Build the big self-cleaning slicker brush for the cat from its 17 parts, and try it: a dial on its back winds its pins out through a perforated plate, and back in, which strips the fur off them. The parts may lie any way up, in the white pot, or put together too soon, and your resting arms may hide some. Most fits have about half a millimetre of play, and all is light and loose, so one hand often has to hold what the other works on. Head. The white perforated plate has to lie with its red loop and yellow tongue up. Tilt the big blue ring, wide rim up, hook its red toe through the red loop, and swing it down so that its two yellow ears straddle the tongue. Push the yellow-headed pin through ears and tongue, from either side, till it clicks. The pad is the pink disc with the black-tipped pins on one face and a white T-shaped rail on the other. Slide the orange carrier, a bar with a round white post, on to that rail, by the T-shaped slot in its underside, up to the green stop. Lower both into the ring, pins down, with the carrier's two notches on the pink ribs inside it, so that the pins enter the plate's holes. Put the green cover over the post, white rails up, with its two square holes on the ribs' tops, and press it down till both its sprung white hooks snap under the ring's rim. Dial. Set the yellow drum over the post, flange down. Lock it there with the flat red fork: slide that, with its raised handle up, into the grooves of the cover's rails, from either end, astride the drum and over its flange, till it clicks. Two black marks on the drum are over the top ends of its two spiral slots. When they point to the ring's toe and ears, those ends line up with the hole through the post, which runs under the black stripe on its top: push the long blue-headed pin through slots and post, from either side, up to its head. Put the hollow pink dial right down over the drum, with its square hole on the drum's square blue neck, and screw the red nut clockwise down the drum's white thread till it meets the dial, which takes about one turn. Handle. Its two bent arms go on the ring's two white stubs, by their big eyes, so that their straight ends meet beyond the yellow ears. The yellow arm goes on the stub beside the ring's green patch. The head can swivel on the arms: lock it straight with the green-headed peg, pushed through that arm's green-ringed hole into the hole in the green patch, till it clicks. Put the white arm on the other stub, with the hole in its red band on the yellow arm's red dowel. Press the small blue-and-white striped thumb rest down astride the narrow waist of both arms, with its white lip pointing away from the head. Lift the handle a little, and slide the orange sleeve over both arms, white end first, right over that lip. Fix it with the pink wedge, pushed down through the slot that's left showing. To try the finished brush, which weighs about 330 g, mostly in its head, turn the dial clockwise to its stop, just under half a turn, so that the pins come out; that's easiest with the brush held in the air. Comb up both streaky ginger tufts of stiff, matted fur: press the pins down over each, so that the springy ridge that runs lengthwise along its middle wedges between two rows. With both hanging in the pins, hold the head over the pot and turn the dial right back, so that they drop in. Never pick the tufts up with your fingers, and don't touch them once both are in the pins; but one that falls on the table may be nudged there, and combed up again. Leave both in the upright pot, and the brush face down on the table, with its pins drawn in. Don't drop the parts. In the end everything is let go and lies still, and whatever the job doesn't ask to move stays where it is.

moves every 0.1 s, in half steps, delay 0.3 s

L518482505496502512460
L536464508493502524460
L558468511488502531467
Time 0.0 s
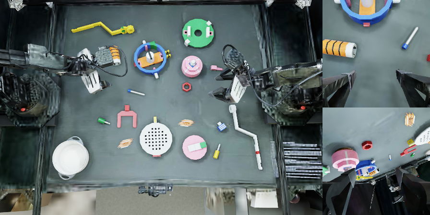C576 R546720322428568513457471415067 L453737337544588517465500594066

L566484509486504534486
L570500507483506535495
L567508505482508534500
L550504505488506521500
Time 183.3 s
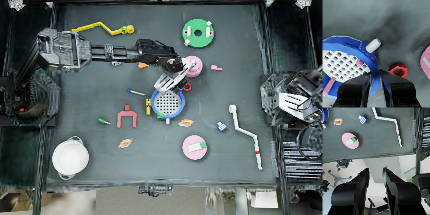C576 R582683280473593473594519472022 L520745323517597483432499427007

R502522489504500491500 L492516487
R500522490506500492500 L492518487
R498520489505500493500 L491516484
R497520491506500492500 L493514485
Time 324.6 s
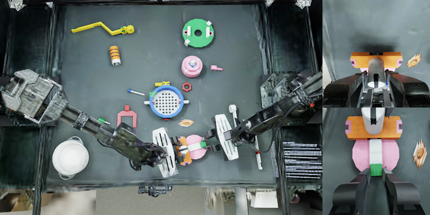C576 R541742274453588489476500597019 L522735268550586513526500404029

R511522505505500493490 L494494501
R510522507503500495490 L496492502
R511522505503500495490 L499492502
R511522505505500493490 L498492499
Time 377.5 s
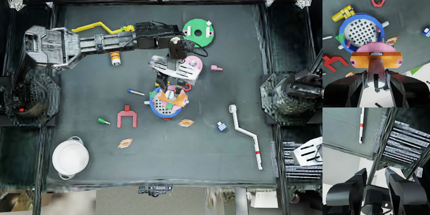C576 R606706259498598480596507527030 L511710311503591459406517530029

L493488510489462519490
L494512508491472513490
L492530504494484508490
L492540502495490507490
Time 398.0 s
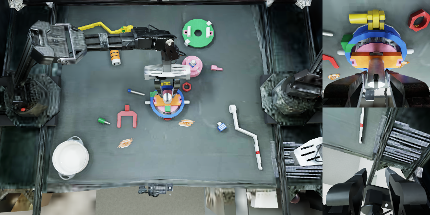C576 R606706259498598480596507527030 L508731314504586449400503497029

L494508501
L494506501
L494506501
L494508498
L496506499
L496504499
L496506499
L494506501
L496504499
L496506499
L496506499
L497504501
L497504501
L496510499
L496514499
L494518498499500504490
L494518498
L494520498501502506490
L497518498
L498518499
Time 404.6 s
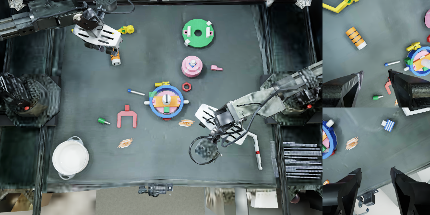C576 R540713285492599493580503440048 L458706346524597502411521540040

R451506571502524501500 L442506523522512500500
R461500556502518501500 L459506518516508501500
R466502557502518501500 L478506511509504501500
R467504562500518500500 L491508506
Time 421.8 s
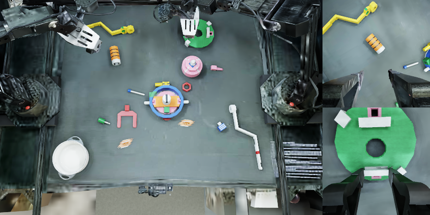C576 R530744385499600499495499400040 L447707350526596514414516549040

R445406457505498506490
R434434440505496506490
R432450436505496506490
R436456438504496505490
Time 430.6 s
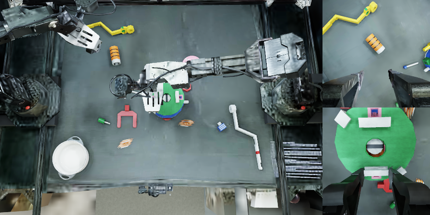C576 R497726313497600499501499400039 L447707350526596514414516549040

R501502506
R504504505
R504504508500504500490
R504502508
R501500506
R499496504
R499496504
R499496504
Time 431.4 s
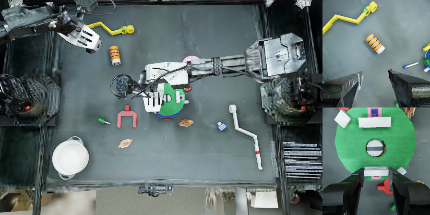C576 R497727313498600499501499400039 L447707350526596514414516549040

R498496503
R498496503
R499496504
R499496504
R499496504
R499496504
R499496504
R499496504
R499496504
R499496504
R498496503
R499496504
R498496503
R499496504
R499496504
R499496504
R499496504
R499496504
R499498504
R499496504
R499496504
R499496504
R499496504
R499496504
R498494506
R497492508
R497492508
R495494507
R495492504
R497494505
R497494505
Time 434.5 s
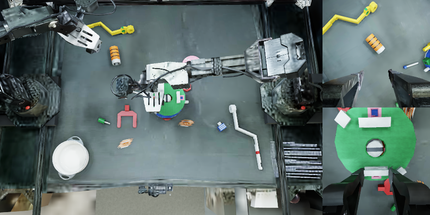C576 R498727313498600499500499400039 L447707350526596514414516549040

R495494504
R496496502
R495494504
R497496505
R497496505
R496496502
R495492504
R495494504
R497494505
R496496502
R497496505
R497494505
R497494505
R495492504
R495492504
R496494502
R497496505
R495494504
R496492502
R495494504
R497496505
R497494505
R495494504
R495494504
R495492507
R494492505
R492488509
R493492507
R497498505
R496498502
R498498503
R498498503
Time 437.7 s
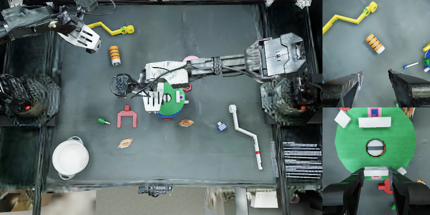C576 R497727314498600499500499400039 L447707350526596514414516549040

hold
R498498503
hold
R498498503
R498498503
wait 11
R500506500
R501510498500498500490
R501510498
R503512499
R506516499
R507518497
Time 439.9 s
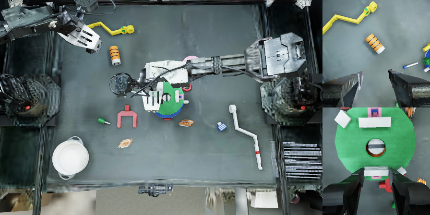C576 R496727314496600499500499400039 L447707350526596514414516549040

R508520498499496497490
R509524497
R509528497
R500500500500500500490
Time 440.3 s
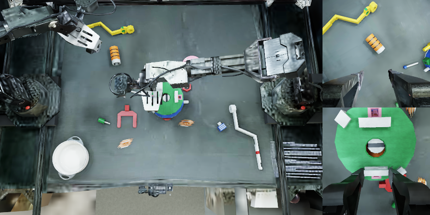C576 R496727314496600499500499400039 L447707350526596514414516549040

R500500500
hold
hold
hold
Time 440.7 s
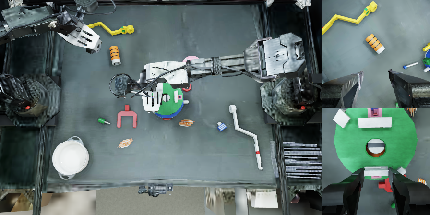C576 R496728314496600499501499400040 L447707350526596514414516549040

R503502499
R507502500
R507502500499500497490
R508500498
R510504500
R507500500
R507500500
R507500500
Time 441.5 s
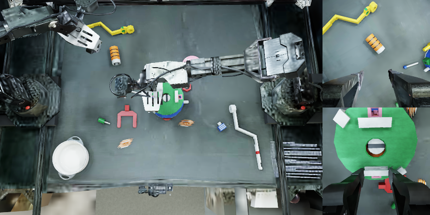C576 R496728314496600499501499400040 L447707350526596514414516549040

R507500497
R506500499
R506502499
R506502499
R506502499
R504500501
R504500501
R504500501
R504500501
R504500501
R504500498
R504500498
R504500501
R504500501
R506500499
R504500498
R504500501
R504500498
R504500501
R506500499
R504500501
R507502500499500497490
R508500498
R506500499
R506500499
R504500501
R504500501
R504500501
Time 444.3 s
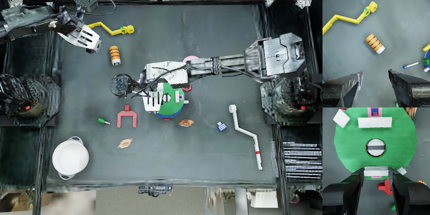C576 R497729314498600499501499400040 L447707350526596514414516549040

R504500501
R504500501
hold
hold
R506500499
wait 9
R499496502
hold
hold
hold
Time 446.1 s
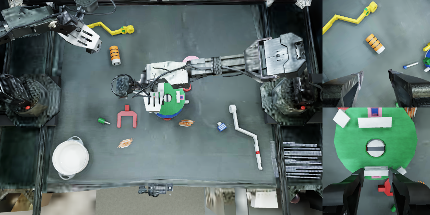C576 R498729314498600499500499400040 L447707350526596514414516549040

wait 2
R499506497499500497490
R501512498
R500514500501500496490
R500516500
R500518500
R500520500
R500522500501500496490
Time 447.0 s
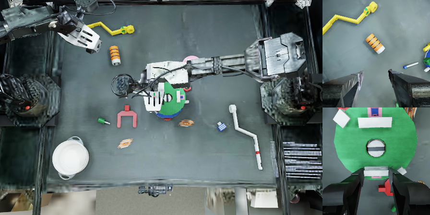C576 R498728314498600499500499400040 L447707350526596514414516549040

R501524498502498494490
R503524499500500493490
R501522498
R499518497
R497516498
R497512498
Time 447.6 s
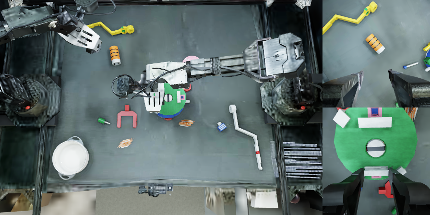C576 R499730314500600499500499400040 L447707350526596514414516549040

R497514501
R497514501
R497514501
R497514501
R497516501
R498512499
R498504499
hold
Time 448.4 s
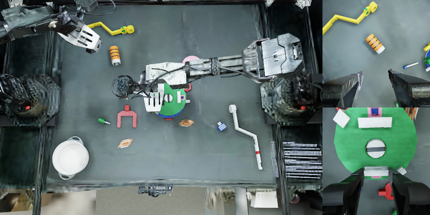C576 R498731314501600499500499400040 L447707350526596514414516549040

hold
R498504496501498503490
R499508497501498506490
R499512497500496507490
R504512498502496508490
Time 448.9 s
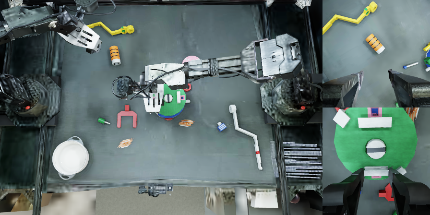C576 R498732314501600499500499400040 L447707350526596514414516549040

R505504496502496508490
R505498496500494510490
R505502496502494508490
R505504493502494508490
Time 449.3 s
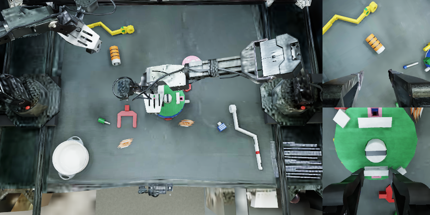C576 R498735314497600499501499400040 L447707350526596514414516549040

R506502495501496506490
R506496495
R506496495
R505496493
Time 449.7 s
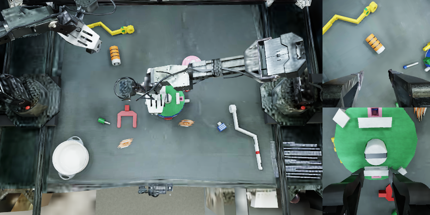C576 R498736314493600499502500400040 L447707350526596514414516549040

R506496495
R506498495
R505496493
R505494493
R505494496
R506496492
R506496492
R506496495
R505494493
R505494493
R506496495
R505494493
R506496495
R506496492
R505494493
R506496492
R506496492
R506496495
R506496492
R505496493
R505496493
R505494493500496500514
R506496492500496500511
R506496495500498500509
R506496495
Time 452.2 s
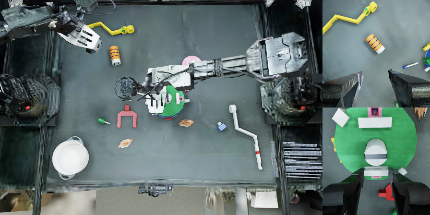C576 R498736314492600499503500400040 L447707350526596514414516549040

R506496492
R505496493
R505496493
R506496495
R505496493
R506496495
R506496495
R505496493
R505496493
R505496493
R506496492
R506496495
R506496495
R506496492
R505496493
R506496495
R505496493
R505496493
R505496493
R505496493
R506496492
R506496492
R505496493
R505496493
R503494495
R505494493
R505494493
R505486493
R503478495
R513478499499498497500
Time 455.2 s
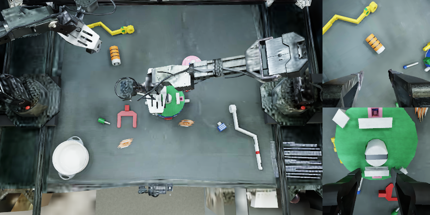C576 R498736314492600499503500400049 L447707350526596514414516549040

R521480498499496497500
R527484499501496496500
R533492498501498496500
R524494497
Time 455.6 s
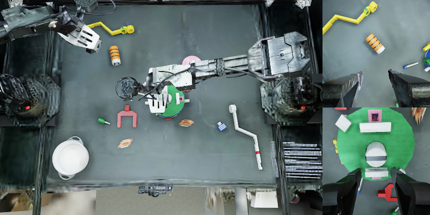C576 R500734314494600499504500400049 L447707350526596514414516549040

R521496498499498497500
R518496498499498497500
R518496498499496497500
R519496496
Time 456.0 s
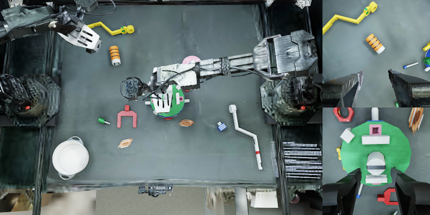C576 R504733314496600499504500400049 L447707350526596514414516549040

R515502496499498497500
R512506496
R509508497
R507504497
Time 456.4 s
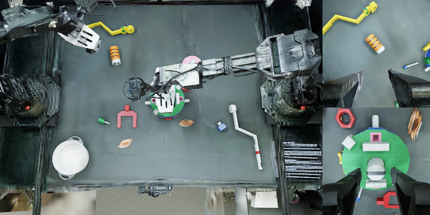C576 R507733314498600499505500400049 L447707350526596514414516549040

R503500495
R502498497
R501498496
R502496497
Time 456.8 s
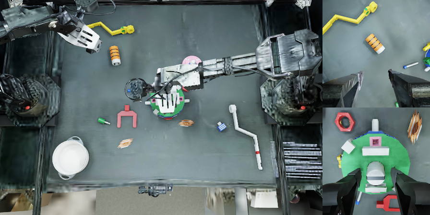C576 R508735314499600499505499400049 L447707350526596514414516549040

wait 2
R501498496
hold
R501502498501498498518
R500504500500498500518
R497504501500498500511
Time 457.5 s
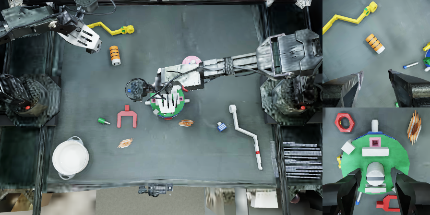C576 R508734314499600499505499400049 L447707350526596514414516549040

R497508501
R497506501
R499506502
R499506502
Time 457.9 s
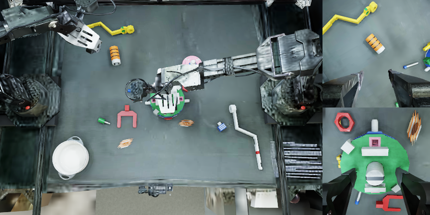C576 R508734314498600499506499400066 L447707350526596514414516549040

R499506502
R497504501
R499506502
R502508501
R500506500
R500506500
R500506500
R499504502
R502506501
R500506500
R500506500
R502506501
R500506500
R502506501
R502506501
R502506501
R500506500
R500506500
R500508500
R502506501
R502508501
R499506502
R501512498
R500516500
R500520500
R503526502
R506528502
R506528502
R507530500
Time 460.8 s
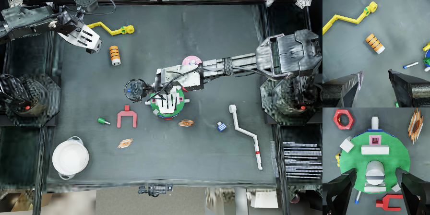C576 R507736314497600499506499400066 L447707350526596514414516549040

R509530501500500493500
R512528501500500493500
R513530502501500491500
R513528502501500491500
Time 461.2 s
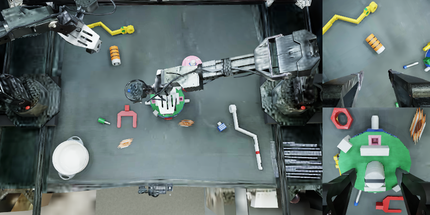C576 R507738314497600499506499400066 L447707350526596514414516549040

R516534501500500490500
R519536501500500490500
R522542500501500488500
R520540502501500488500
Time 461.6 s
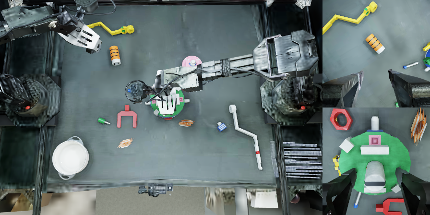C576 R507738314498600499506499400066 L447707350526596514414516549040

R519538501501500488500
R518538503501500488500
R519538501501500488500
R519538501501500488500
R519538501501500488500
R519538501501500488500
R519538501501500488500
R519536501500500490500
R519538501501500488500
R520540502501500488500
R519538501501500488500
R519538501501500488500
R519538501501500488500
R517532500500500490500
R512526501500500493500
R507518500
R506514499501498496500
R504512498
R501506498501498498500
R501506498
R501506498
R501506498
R501506498
R501506498
R501506498
R502506501
R501506498
R501474498
R500442500
R501410503
R495386507501500503500
R509416533501502498500
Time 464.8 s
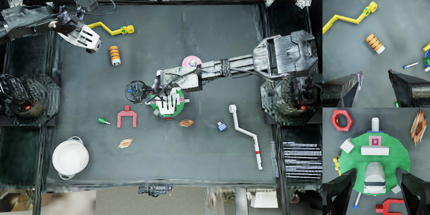C576 R509737314501600500507500400066 L447707350526596514414516549040

R522452559500506493500
R528476575502508489500
R534486584502510489500
R541490582501510488500
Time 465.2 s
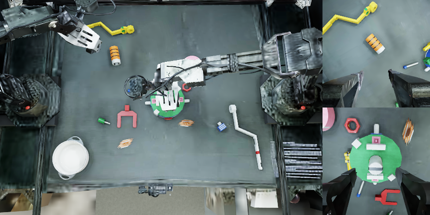C576 R511724316504600500508500400066 L447707350526596514414516549040

R544494577501508488500
R550496576500510486500
R550496569500508486500
R547496562499508487500
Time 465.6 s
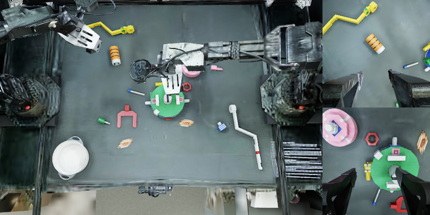C576 R516724330511599500504500400066 L447707350526596514414516549040

R537494545500506490500
R533498537500506493500
R529500532500504493500
R527502528499504494500
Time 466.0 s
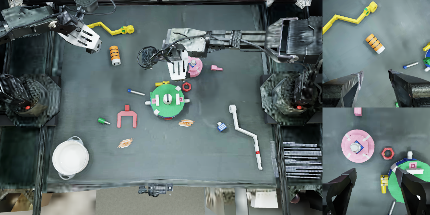C576 R523724340519598500500500400066 L447707350526596514414516549040

R523502526499504494500
R520502521499504494500
R518502520
R517504517
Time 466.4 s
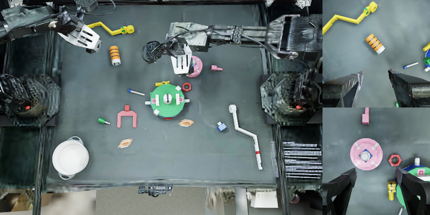C576 R527725344522598499499499400066 L447707350526596514414516549040

R517504517501504496500
R517504517499504494500
R515502513
R510502510
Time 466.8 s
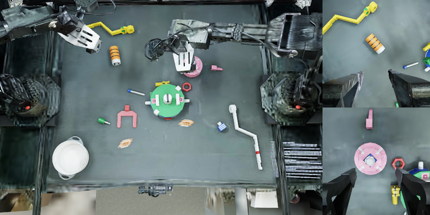C576 R529726346523597499498499400066 L447707350526596514414516549040

R507502507
R508502506
R507502505
R507502505
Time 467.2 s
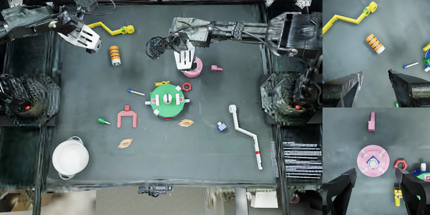C576 R530726347524597499498499400066 L447707350526596514414516549040

R508502506
R508502506
R507502505
R505502506
R507502505
R507502505
R507502505
R507504507
R507502505
R507502505
R507502505
R507502505
R505502506
R508502506
R507502505
R507502505
R507502505
R508502506
R507502505
R509522508499504497495
R509536511501504498495
R511538512
R510536510
R512534508
R510528507
R508526506
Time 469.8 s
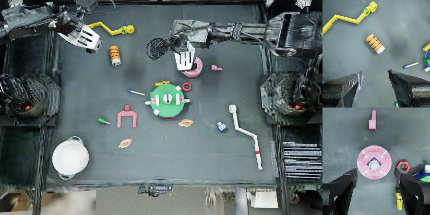C576 R530730348523597499498500400062 L447707350526596514414516549040

R510524507
R511526505498504496500
R511526505498504496500
R511526505
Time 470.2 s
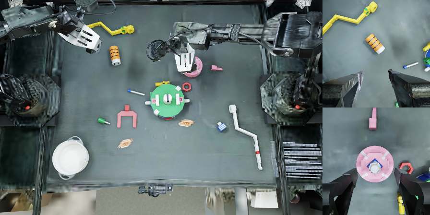C576 R530733348523597499498500400062 L447707350526596514414516549040

R512526504
R511522502
R511516505498504496500
R509512504
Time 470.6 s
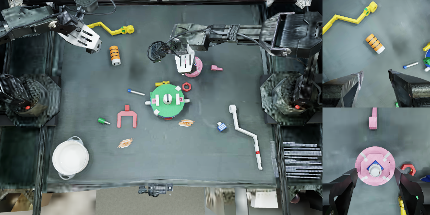C576 R531736349524597499498500400062 L447707350526596514414516549040

R509510504
R509510504
R509508504
R507506505
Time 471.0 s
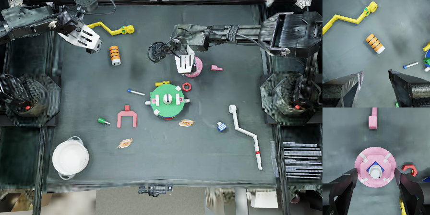C576 R531737349523597499497499400062 L447707350526596514414516549040

R505506503
R504504501
R506504502
R506504502
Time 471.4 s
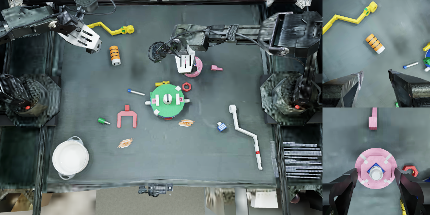C576 R531738349524597498497499400062 L447707350526596514414516549040

R506504502
R506504502
R503504502
R505504503
R505504503
R503504502
R505504503
R503504502
R504504501
R503504502
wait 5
R502500501501502498460
R501500503500502500460
R499502497500500500460
R500502500500500500460
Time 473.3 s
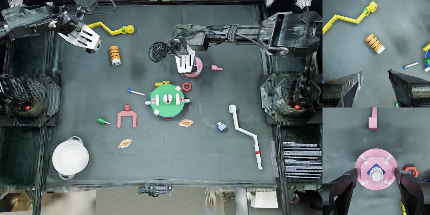C576 R532738349525597498496499400051 L447707350526596514414516549040

R498502499500500500460
hold
hold
hold
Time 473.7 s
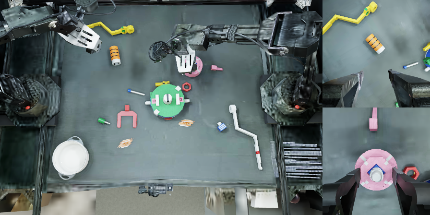C576 R532738349525597498496499400051 L447707350526596514414516549040

hold
R501494498
R502488501
R500482500
R499478504
R498474503
R494470505
R491458506
R491446503503500507490
